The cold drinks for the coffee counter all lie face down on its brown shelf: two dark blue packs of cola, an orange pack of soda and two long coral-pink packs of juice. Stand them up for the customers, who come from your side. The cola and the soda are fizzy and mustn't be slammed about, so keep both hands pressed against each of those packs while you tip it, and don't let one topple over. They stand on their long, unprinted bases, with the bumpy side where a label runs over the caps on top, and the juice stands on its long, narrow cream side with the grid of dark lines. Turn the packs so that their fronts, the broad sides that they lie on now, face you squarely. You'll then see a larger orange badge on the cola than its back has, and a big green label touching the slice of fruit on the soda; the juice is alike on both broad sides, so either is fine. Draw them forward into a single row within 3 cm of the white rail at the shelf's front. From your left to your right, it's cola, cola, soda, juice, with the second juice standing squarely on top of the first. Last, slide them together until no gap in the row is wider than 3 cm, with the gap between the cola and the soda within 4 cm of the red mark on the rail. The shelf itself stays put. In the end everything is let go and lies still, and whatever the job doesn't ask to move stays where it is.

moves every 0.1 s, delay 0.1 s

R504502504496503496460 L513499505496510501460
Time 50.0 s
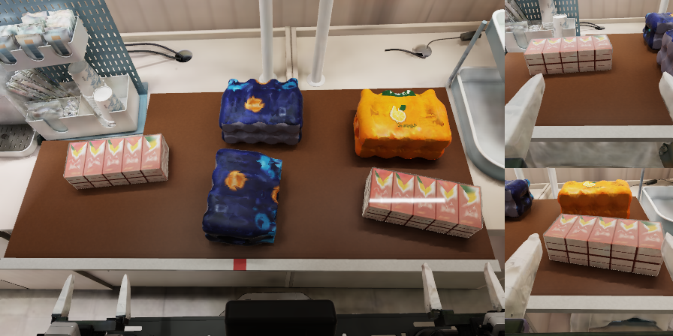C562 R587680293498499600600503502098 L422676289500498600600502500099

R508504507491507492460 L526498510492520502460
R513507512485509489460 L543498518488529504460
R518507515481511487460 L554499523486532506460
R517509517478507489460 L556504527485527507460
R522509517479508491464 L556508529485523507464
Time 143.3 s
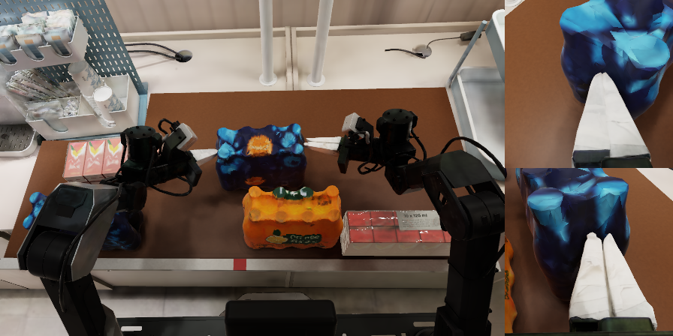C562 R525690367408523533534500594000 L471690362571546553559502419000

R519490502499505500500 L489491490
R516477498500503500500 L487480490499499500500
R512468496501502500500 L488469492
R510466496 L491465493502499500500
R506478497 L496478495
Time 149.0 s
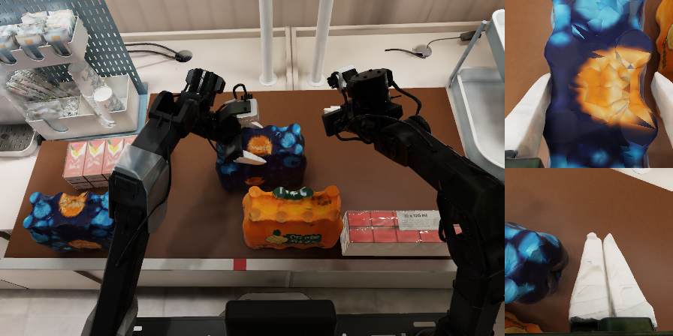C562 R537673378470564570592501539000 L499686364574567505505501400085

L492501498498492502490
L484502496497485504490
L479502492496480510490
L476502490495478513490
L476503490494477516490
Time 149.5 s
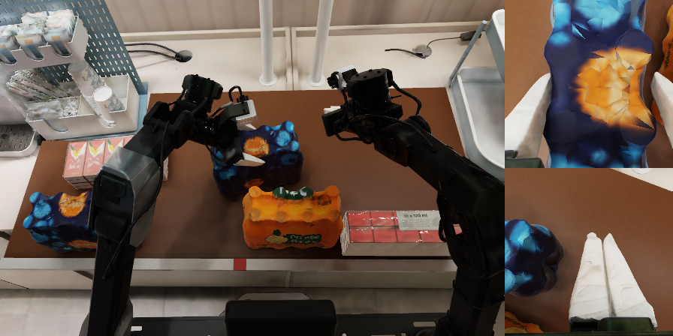C562 R537673378470564570592501539000 L495686363567572517524501403085

L477503489493478517490
L477503489491478517490
L476503488490477516490
L475502487491473513490
L473502485492471511490
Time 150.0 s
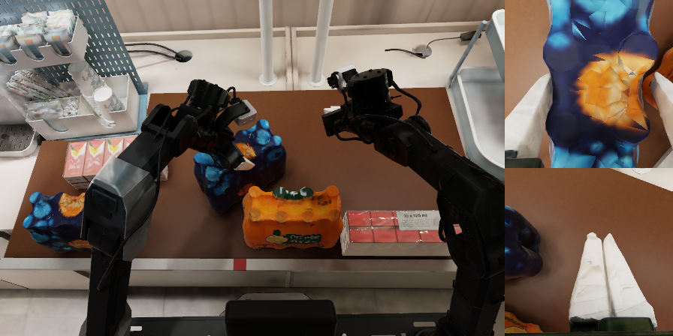C562 R537673378470564570592501539000 L486686359537588529561500420084

L473504481491470510490
L473504479490470509490
L473503477490468507490
L474502477491467506490
L475503477490468505490
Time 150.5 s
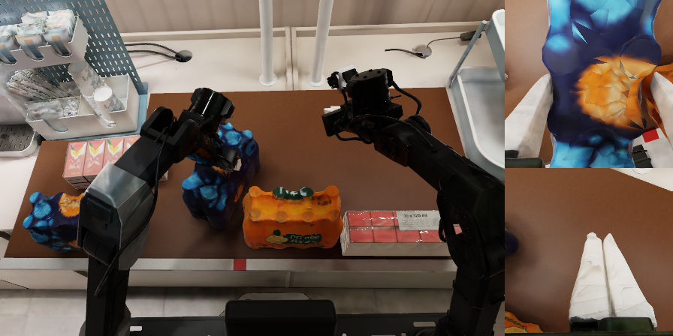C562 R537673378470564570592501539000 L474685353510595530594500466084

L477502477489469504490
L478501477492468502490
L477501478496467502490
L477501479498464502490
L478501480499464501490
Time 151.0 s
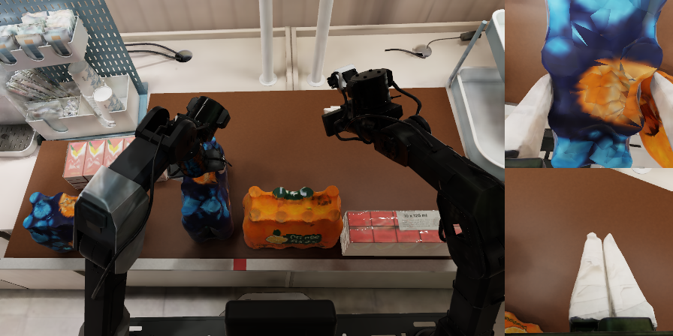C562 R537673378470564570592501539000 L463685344494598521597501526083

L481500483500463501490
L484501486499462501490
L489500486499462500490
L492501486499461500490
L495501485498463497490
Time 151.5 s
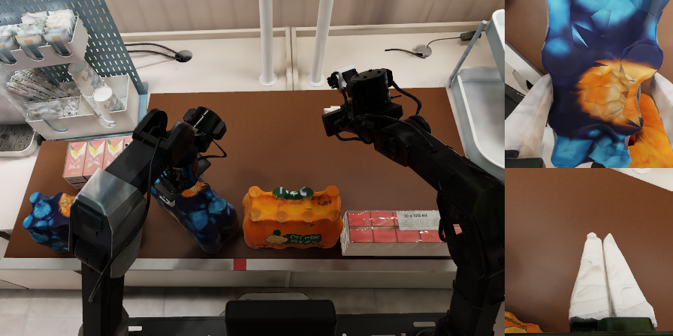C562 R537673378470564570592501539000 L456685335483598511559501581083

L497501483496466493490
L498500481497466494490
L498500479498466497490
L498500483501477499490
L499501486503487499490
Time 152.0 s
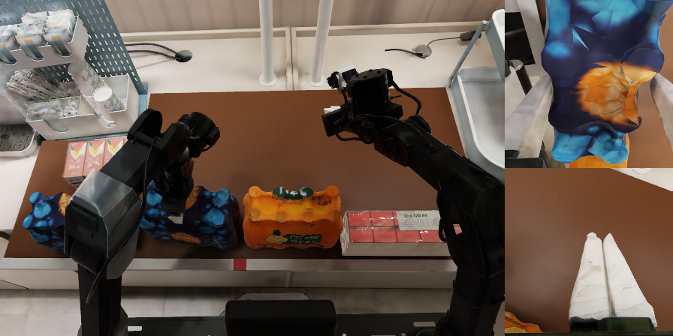C562 R537673378470564570592501539000 L456685327488599500504501600083

L499501492502493500490
L499501496
hold
hold
hold
L500500499500500500516
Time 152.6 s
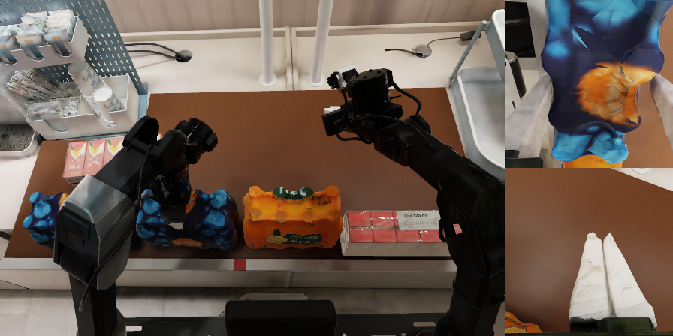C562 R537673378470564570592501539000 L455685325489599501495499600083

L500499500500500500516
L501489500502500492512
L502480502504500484500
L499471502508501478500
L497468505511501477500
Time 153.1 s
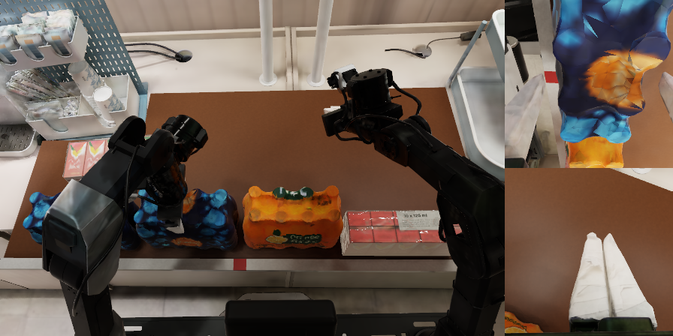C562 R537673378470564570592501539000 L457681324503600502495498600098

L483473515512507483500
L470479524512514490500
L457486534512519494500
L450489539514524496500
L444495539517524498500
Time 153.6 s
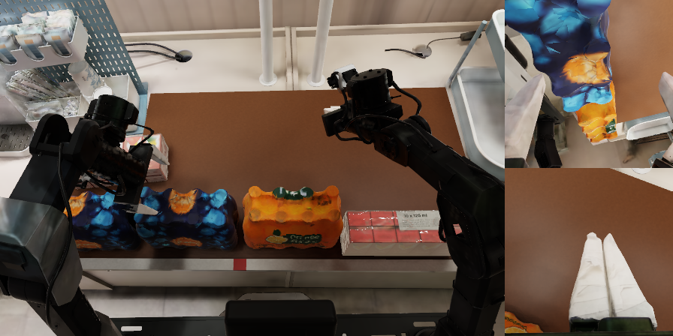C562 R537673378470564570592501539000 L445671332529595514522479595098

L444499538519525498500
L443501535522526500500
L442505534524526502500
L441508531526526504500
L440511530528526506500
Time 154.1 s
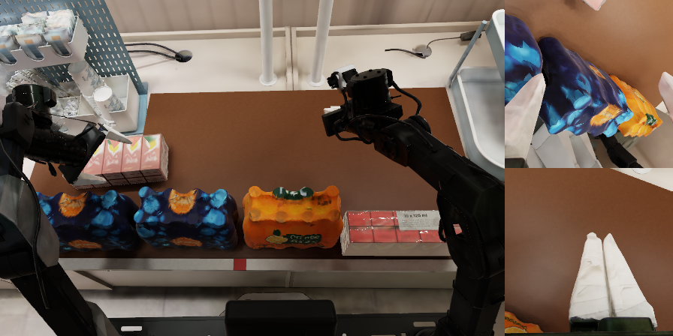C562 R537673378470564570592501539000 L419672348540587529565451558098

L439514527530526509500
L439517525531525511500
L439518523532525514500
L438520522533525516500
L439520521534524519500
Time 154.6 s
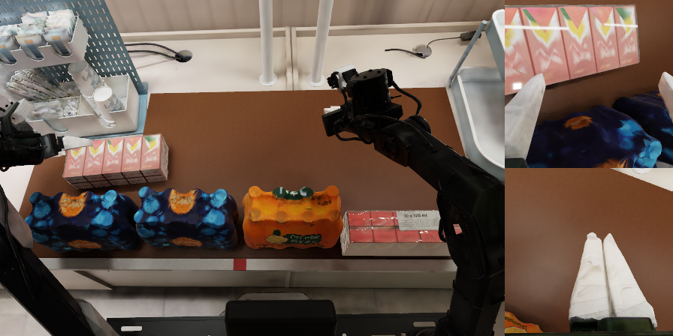C562 R537673378470564570592501539000 L392678361546572551588454486098

L439519521534522521500
L450514517528517519500
L458511514522512516500
L477505509512506509500
L490500504504501503500
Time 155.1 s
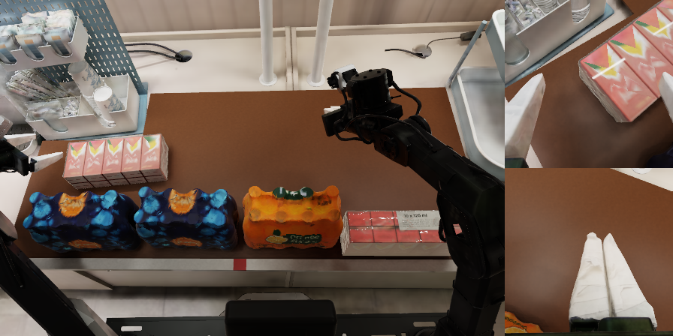C562 R537673378470564570592501539000 L369687369547558567583497444098

L496496501
L497496501
L497497501
L498498501
L498498501
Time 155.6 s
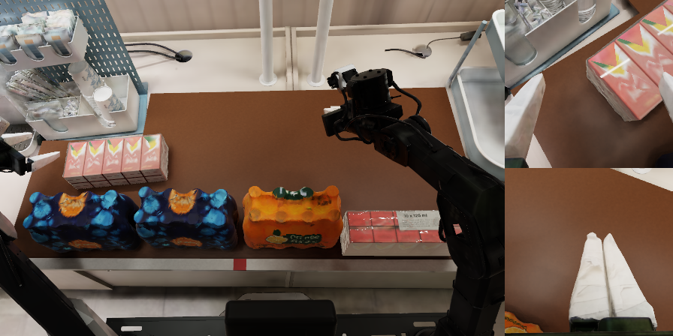C562 R537673378470564570592501539000 L368686369546558567583499444098

hold
hold
hold
hold
L500506500500500500460
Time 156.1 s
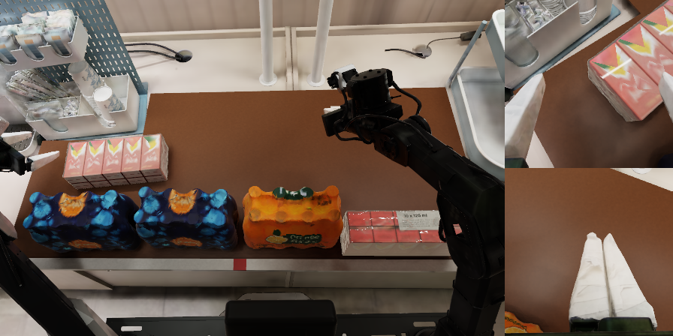C562 R537673378470564570592501539000 L368686369546557568583500444098

L500511499500500500460
L501515498500500499460
L501516498500500499460
L500515498499499500460
L500514498499499500465
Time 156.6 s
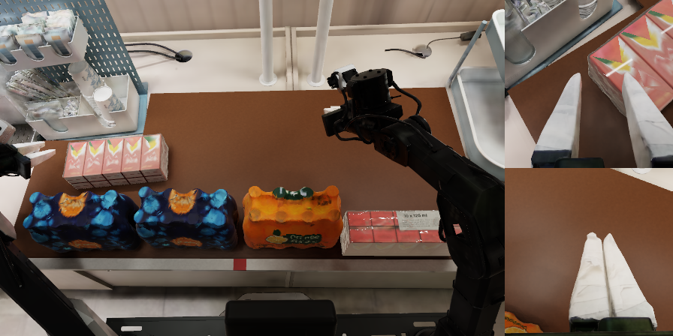C562 R537673378470564570592501539000 L368692370546557568582501443028

L500524499499500500480
L499535501
L500539504
L502540505
L505531504499501499500
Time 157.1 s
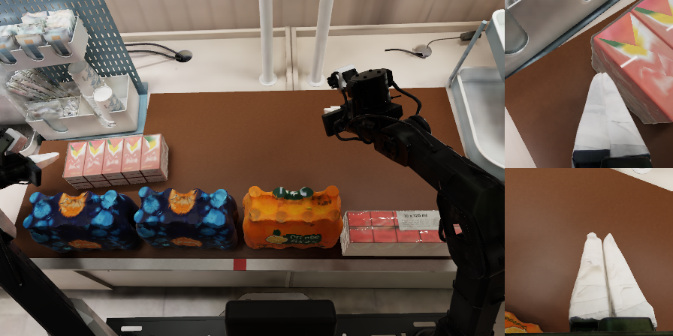C562 R537673378470564570592501539000 L367704371546556569582502444000

L509524503499502499500
L512514503498503500500
L512507502498503500500
L513503501498502499500
L513502499497502499500
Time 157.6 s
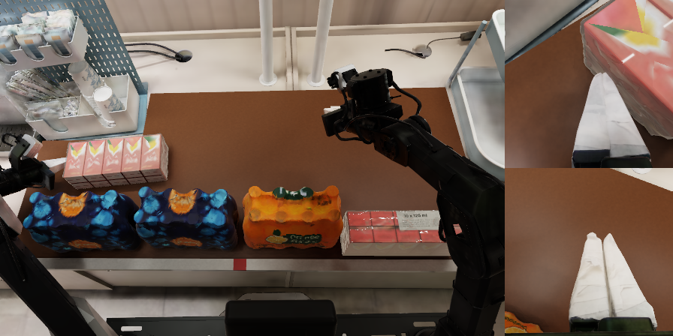C562 R537673378470564570592501539000 L371712373548557566581501441000

L514502498496503499500
L517501499496503500500
L525501499495505500500
L533502498495506501500
L540502497494508501500
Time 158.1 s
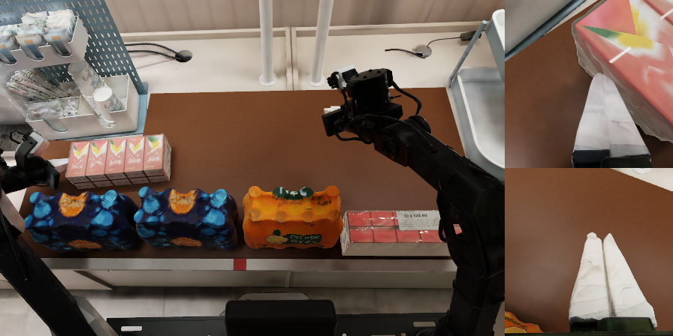C562 R537673378470564570592501539000 L375712372548562562579500439000

L543502496494509501500
L547501496494510502500
L549502494494511502500
L553501494495512502500
L554501494495512502500
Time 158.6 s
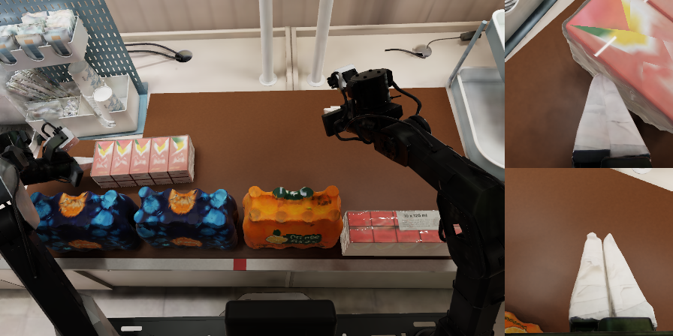C562 R537673378470564570592501539000 L392712371551569551570500429000

L554501494496512502500
L553501494496512501500
L550501494497512501500
L549501494497512501500
L545501494498511500500
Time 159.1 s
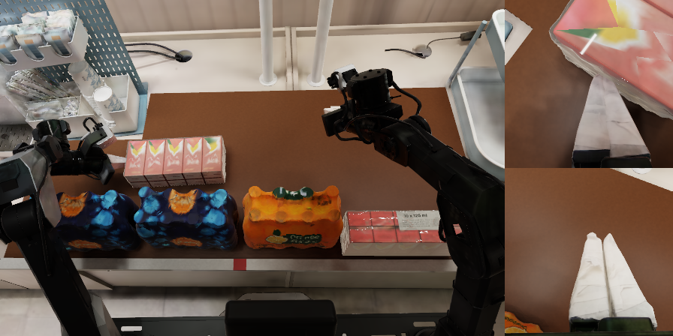C562 R537673378470564570592501539000 L413713370555574539557500418000

L543501495498510500500
L536501495499509499500
L531500496499508499500
L521501496499505500500
L515501497499503500500
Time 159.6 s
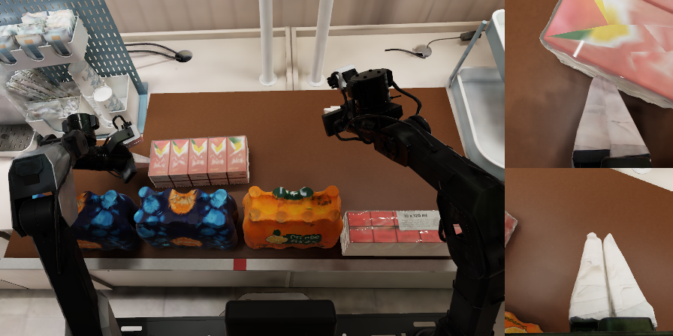C562 R537673378470564570592501539000 L427713370559575531546500411000

L505501499499501501500
L499502499500500501500
L493500498499498501500
L488498497499497501500
L486484494500496500500
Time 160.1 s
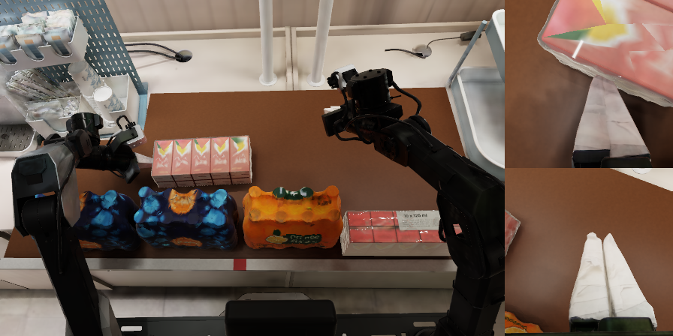C562 R537673378470564570592501539000 L428713369559575531545501411000

L485472492500496500500
L488463491500497501500
L491461491
L494475495
L496491499
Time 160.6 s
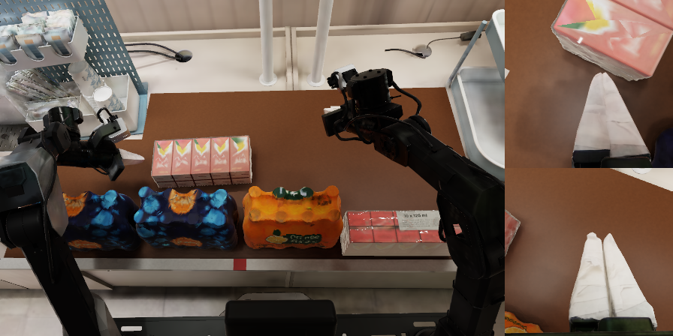C562 R537673378470564570592501539000 L423699365557575532549500413000

L498501499
L499502499
L499502499
L499503498
L499502499
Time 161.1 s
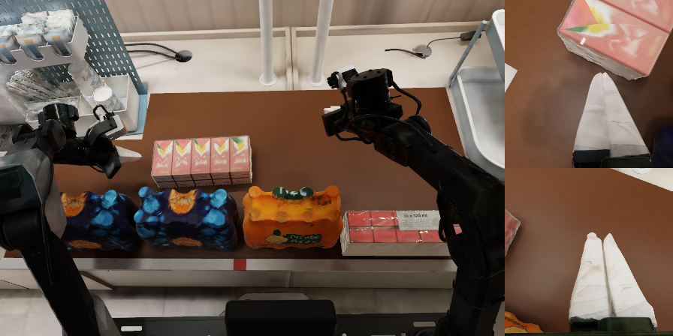C562 R537673378470564570592501539000 L423697365557575533549501413000

hold
hold
R490507500500493501500 L499500502501497498500
R480513499500486501500 L500500504502496497500
R469524499500478502500 L501500506504495495500
R460531499501472503500 L502497509506494494500
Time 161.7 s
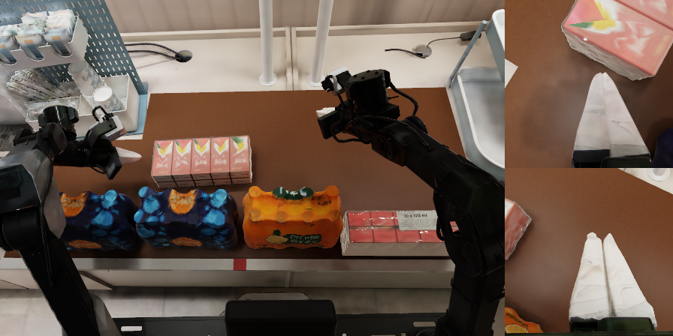C562 R531675377459563566585502552000 L422699366557574536553501415000

R456535499502469505500 L501498509506494493500
R455537499503468506500 L501498509505495492500
R456535500505469507500 L501499508505495493500
R457532501506471508500 L501499508505495493500
R465525501505477507500 L502499506504497494500
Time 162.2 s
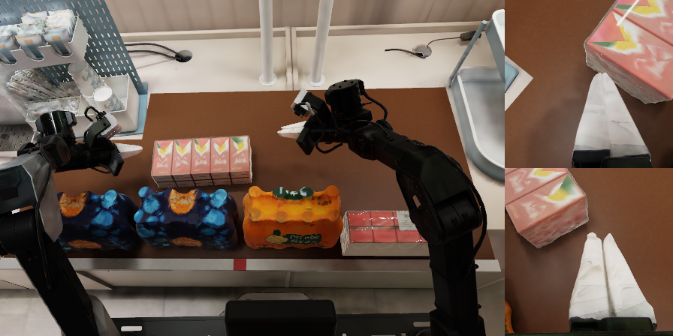C562 R508691376423553535543503590000 L423698372561563549562501421000

R472519501505482506500 L501499505503498495500
R485509501503491504500 L501499503502499497500
R494502502501498501500
R499496501
R499496500 L501498500
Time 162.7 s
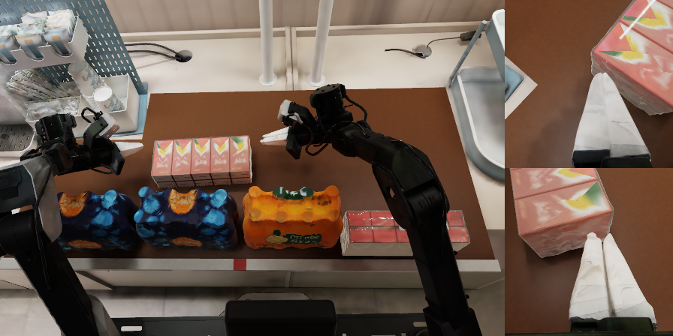C562 R499699376414547521524501597000 L423698373562558553564501423000

L501498500
L501499500
hold
R498509501 L501510502
R496520503 L502520504
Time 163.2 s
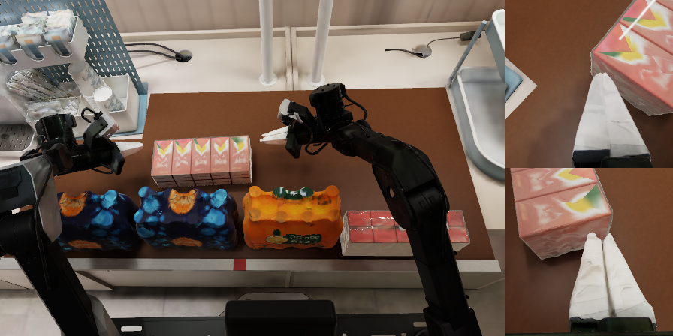C562 R499698376414546521524500597000 L423698374563557553564501423000

R493532505 L504532505
R493542505499499500500 L505538506498501500500
R490536504 L509532505498503500500
R488527503499498499500 L512524504499503500500
R482511497500496500500 L518513501500504500500
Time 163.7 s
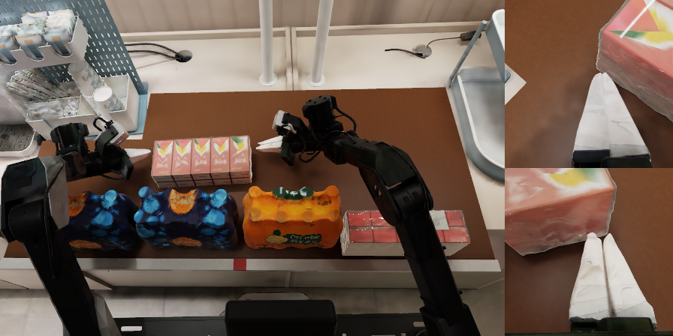C562 R495712378414546519522501597000 L424711376564557552563500423000

R478500494501495502500 L524505498500506499500
R480495492502495502500 L526500496500507497500
R482494490502495503500 L527498494499508496500
R483493488503495503500 L536496493499509495500
R483492487503494503500 L544496493499511494500
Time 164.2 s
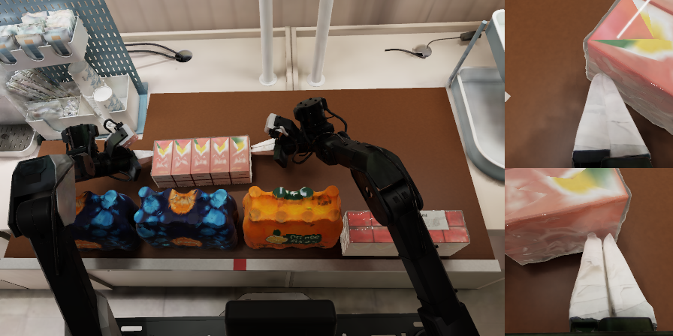C562 R491713378413546517520501598000 L428713376565557550561500421000

R495494490502497503500 L553496495500513495500
R505494493502499503500 L560496496500514496500
R515495496502501503500 L570495497500515496500
R520494499502502503500 L575495497500516495500
R525494500502502503500 L580495498501516496500
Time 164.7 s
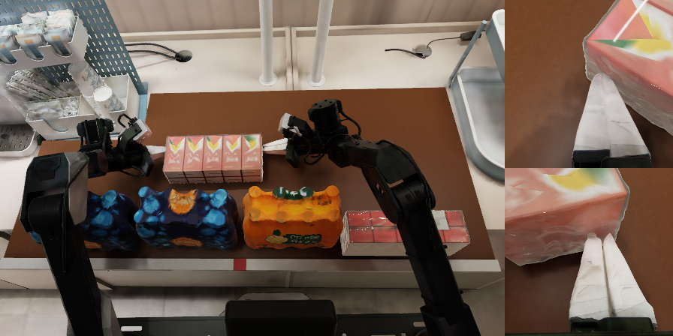C562 R501714379414545522525501597000 L438713380567557548558501418000

R528493501502503503500 L583494498501516496500
R530492502503504505500 L587494497501517496500
R531492502504504505500 L588494497501517496500
R530492501504504506500 L589493496502517496500
R529492501503503507500 L590493495502517496500
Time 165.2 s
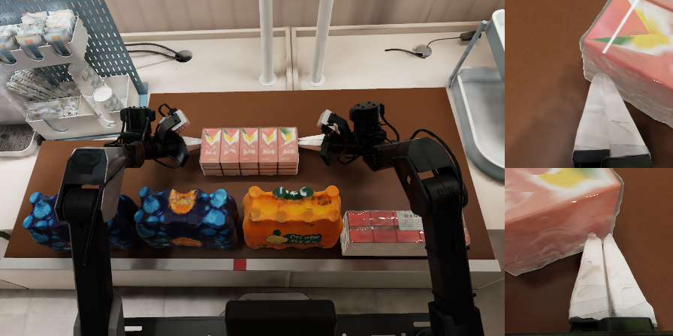C562 R525715384417543536541502591000 L461714385571557542550501413000

R526492500504502507500 L589493493501517496500
R523492500504502507500 L588492491502517496500
R515488499506500508500 L587487488504517495500
R508485498508498508500 L586481486505518493500
R500478496509496508500 L578473484507518492500
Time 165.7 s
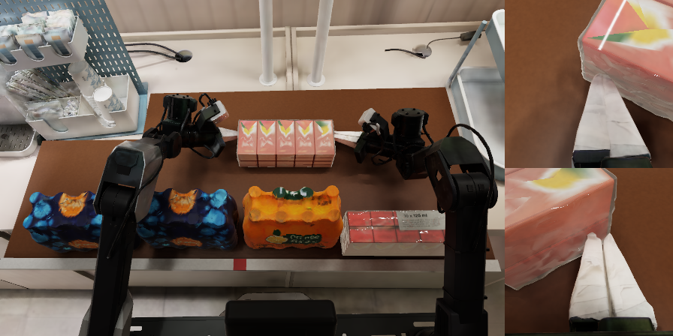C562 R547715389421534551555502583000 L484714391575556536542501409000

R493472494510494507500 L572465482508517491500
R481466489510490506500 L561458478508516490500
R473461485510488506500 L553452476510515490500
R467461479509487505500 L545452473509514491500
R465464475508486504500 L542454469508514491500
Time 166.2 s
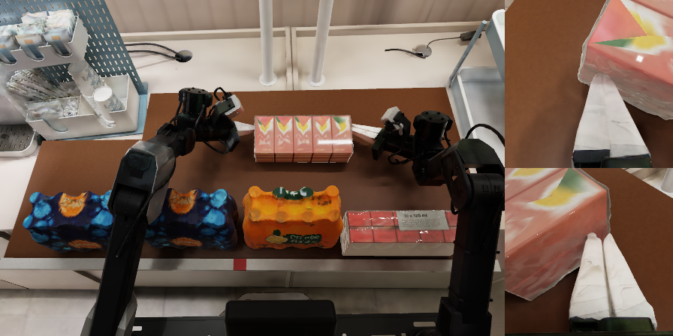C562 R557709390423525559560499580000 L493709392579551534538502407000

R465467472506486504500 L540457465507514491500
R466468470505486503500 L539458462507514492500
R467471468504486502500 L538461460506515493500
R468473466504487502500 L537464459506515493500
R469477464503487502500 L536469457505516494500
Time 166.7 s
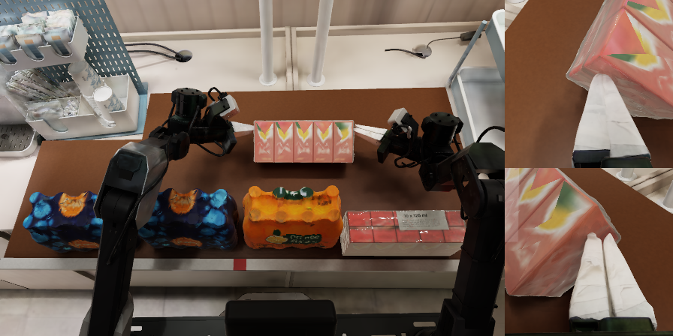C562 R556700383421523557559498581000 L493700385583546532535503406000

R471481464502487501500 L535472456505516495500
R472485464501487501500 L534477455504516496500
R473489463499488501500 L533482455503517496500
R476494464498489500500 L530488457502517496500
R479497466498490500500 L527493459500516497500
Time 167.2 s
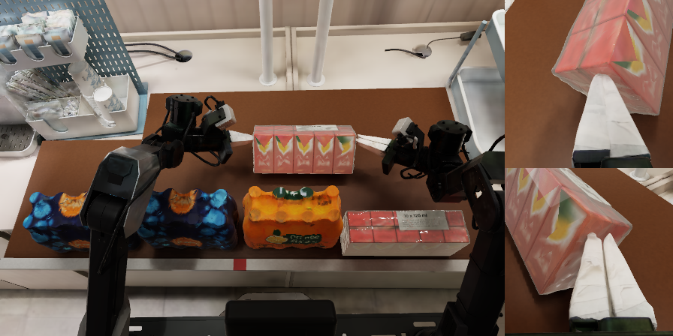C562 R556697372420525555556498583000 L493697375585545526527504404000

R480501469497491500500 L525498462499515498500
R483505471496492499500 L522502465499514499500
R484506474495493499500 L520504468498512499500
R486506477495494500500 L519504471498511500500
R494505488496498499500 L510505483498507501500
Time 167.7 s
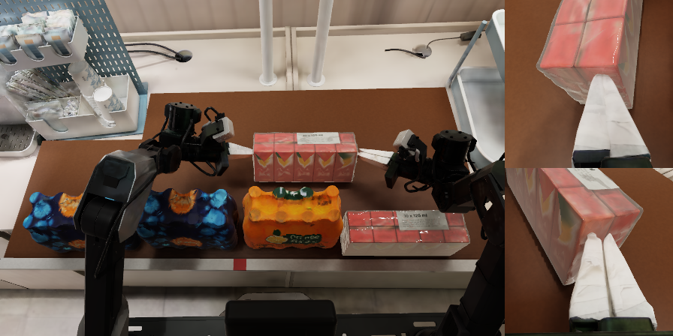C562 R556698363420531552554499584000 L493698365588546516517503401000

R503506498497502498500 L502506493497503501500
R509503502499503498500 L496503499499501501500
R515500501499504498500 L488500502501499501500
R517493500499505499500 L485493500501498500500
R517487500501504499500 L484487499500497500500
